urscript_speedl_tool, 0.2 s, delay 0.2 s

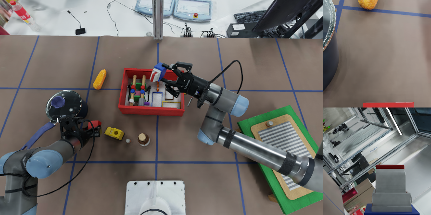R 9 484 328, -91 -9 41, 30 -81 50, 50. L -321 731 173, 6 83 55, 99 -10 4, 50. Camera 788, 1 93 36, 100 -1 0

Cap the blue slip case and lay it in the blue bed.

speedl(in_tool([0.000, 0.000, 0.000, 0.00, 0.00, 0.00]), a=5) # right
rq_move(225) # right
speedl(in_tool([0.052, 0.270, -0.064, -0.78, -0.55, -1.03]), a=5) # left
rq_move(227) # left
